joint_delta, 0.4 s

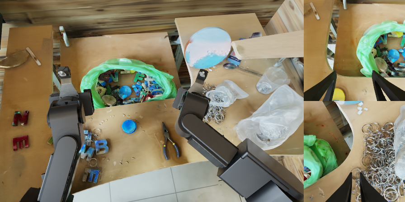R joints -48 20 58 -76 -41 -70 66, 573 -206 98, 48 -24 -85, -44 -90 0, 13. L joints 32 -5 -19 86 3 24 -74, 579 162 151, 68 7 -73, 10 -99 0, 60. Camera 272 20 750, 42 -13 -90, -10 -99 10

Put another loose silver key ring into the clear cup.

R516489487514495512477501 L500500500500500500500501
